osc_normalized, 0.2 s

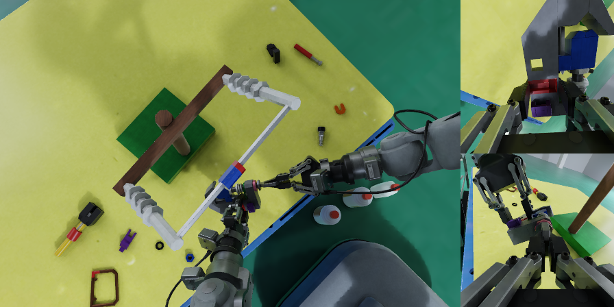R 466 -33 145, 53 79 -31, 84 -44 31, 8. L 474 39 93, 36 -61 -71, 74 -28 61, 34. Camera 463 91 957, 14 -13 -98, -67 -74 0

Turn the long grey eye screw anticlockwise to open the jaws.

[0.001, 0.000, 0.000, -0.353, -0.511, 0.204, 1.00, 0.003, 0.001, 0.001, 0.000, 0.000, 0.000, 0.99]
